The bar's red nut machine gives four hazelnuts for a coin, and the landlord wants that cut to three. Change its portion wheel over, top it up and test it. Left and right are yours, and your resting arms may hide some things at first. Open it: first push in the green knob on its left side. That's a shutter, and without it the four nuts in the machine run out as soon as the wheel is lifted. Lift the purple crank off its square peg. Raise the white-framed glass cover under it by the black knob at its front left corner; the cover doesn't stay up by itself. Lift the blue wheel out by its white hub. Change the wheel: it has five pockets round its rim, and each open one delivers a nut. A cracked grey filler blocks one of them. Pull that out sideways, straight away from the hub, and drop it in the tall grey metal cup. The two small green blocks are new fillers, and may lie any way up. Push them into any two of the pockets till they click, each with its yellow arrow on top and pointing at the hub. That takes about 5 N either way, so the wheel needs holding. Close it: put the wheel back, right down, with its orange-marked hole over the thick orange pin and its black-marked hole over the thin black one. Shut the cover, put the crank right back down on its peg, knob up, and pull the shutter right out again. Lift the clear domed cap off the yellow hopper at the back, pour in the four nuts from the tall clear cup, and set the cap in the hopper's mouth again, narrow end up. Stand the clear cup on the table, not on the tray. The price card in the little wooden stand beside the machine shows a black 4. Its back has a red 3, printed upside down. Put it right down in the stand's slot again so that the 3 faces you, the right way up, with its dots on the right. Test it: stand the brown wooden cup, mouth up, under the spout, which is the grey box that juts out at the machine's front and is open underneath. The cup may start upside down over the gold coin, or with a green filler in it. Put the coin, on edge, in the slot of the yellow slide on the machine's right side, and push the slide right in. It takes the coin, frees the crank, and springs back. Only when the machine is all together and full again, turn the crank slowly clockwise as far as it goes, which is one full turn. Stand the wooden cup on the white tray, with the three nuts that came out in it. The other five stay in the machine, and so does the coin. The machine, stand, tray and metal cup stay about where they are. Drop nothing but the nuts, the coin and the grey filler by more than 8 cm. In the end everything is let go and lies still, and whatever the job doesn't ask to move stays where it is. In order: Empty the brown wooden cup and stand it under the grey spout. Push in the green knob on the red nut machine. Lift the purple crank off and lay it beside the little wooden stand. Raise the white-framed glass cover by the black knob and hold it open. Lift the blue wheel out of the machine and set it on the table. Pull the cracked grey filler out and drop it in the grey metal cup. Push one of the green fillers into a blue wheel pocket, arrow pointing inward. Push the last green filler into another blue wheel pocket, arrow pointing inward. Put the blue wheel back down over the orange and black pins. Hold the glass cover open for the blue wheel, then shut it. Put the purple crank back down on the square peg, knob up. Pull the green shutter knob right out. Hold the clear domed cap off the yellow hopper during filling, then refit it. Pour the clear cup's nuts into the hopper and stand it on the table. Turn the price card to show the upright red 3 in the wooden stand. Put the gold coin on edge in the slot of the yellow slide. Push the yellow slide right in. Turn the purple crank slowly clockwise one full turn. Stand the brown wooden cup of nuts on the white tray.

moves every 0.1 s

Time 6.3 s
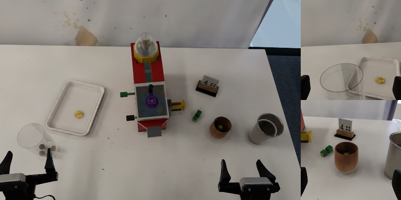C560 R569676296500526597600497500100 L413665303489514598599508509100

R498503510497501503500
R497505521494501506500
R496511536493503510500
R496514546494506512500
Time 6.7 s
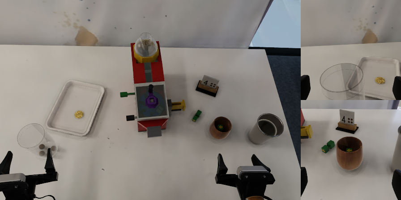C560 R568680303499536593600504500100 L413665303489514598599508509100

R492508544500504513500
R497506533501509506500
R503506519500510499500
R506517523495516496500
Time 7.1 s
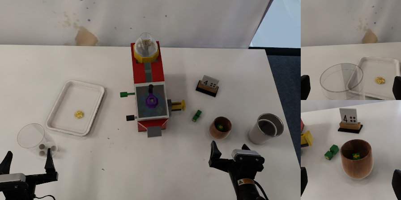C560 R566684312501539592599513493100 L413665303489514598599508509100

R500522527495524494500
R491520530499528493500
R488515522504528491500
R489515512505527491500
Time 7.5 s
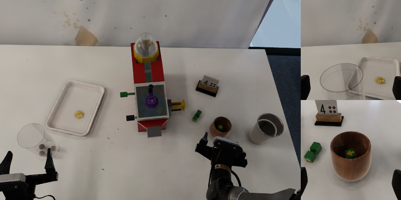C560 R562692321525543587595505470100 L413665303489514598599508509100

R491510506506521493500
R493507503505515494500
R497503501503509496500
R500501500502504497500
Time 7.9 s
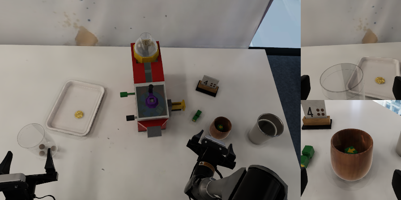C560 R559695322544537582588500453100 L413665303489514598599508509100

R500499500
hold
hold
hold
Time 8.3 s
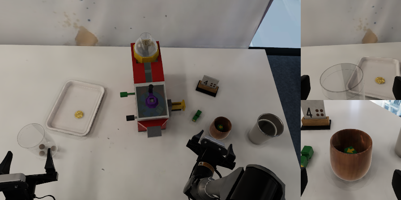C560 R559695322545536582588499452100 L413665303489514598599508509100

hold
hold
hold
hold
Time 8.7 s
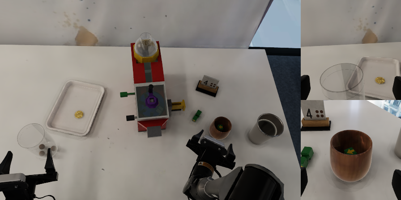C560 R559695322545535582588499452100 L413665303489514598599508509100

R506507510
R512513520
R516517531
R516518537
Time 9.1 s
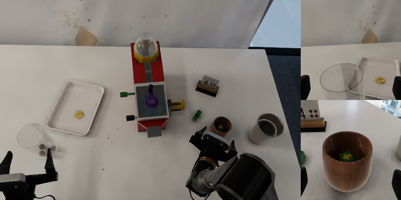C560 R564699328547534581587498450100 L413665303489514598599508509100

R513516534
R511514528
R505509517
R501505508
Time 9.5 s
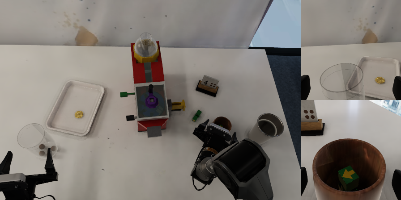C560 R568702336547534582587498451100 L413665303489514598599508509100

R499503503
R499503501
R499503501
R499503501
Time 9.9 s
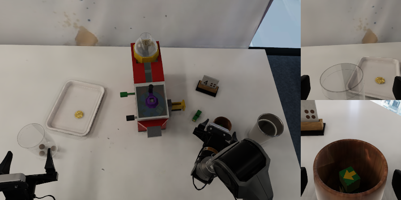C560 R568703337546535582587499452100 L413665303489514598599508509100

R499503501
hold
hold
hold
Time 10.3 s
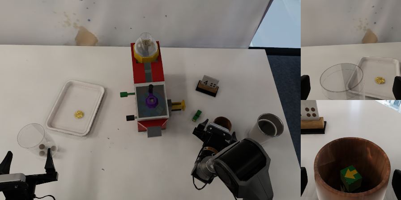C560 R567703337545535582588499452100 L413665303489514598599508509100

hold
hold
R500499500500500500463
R500500500500500500463
R500500500500500500477
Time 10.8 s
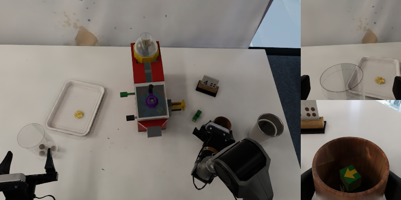C560 R567703337545536582588499452075 L413665303489514598599508509100

R500499500500500500488
R500499500500500500488
R500499500500500500488
R501488500
R501476500
R504480502496495502490
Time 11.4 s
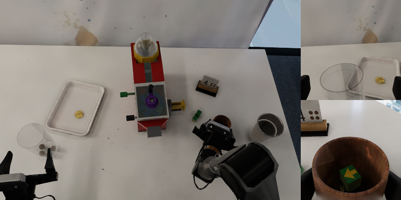C560 R567701337544537582588500453075 L413665303489514598599508509100

R508489502493492503490
R507501501487484507490
R501507500484476509490
R493503495482470509490
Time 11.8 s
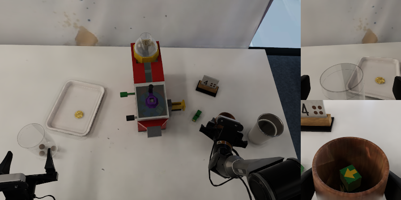C560 R570699338526551582595504468075 L413665303489514598599508509100

R485496491482468508490
R484489485481471502490
R488486482480474495490
R496483481481480485490
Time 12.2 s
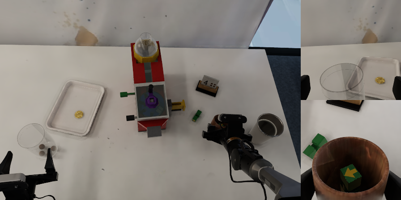C560 R566696334498569572600504498075 L413665303489514598599508509100

R500486481483485482490
R505488487489492482490
R505489491492496476490
R503487494495496470490
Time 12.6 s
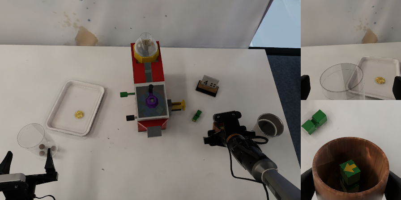C560 R566693329508580560598482511075 L413665303489514598599508509100

R498489497499496465490
R494493499503496463490
R491500498509496463490
R490504497513496464490
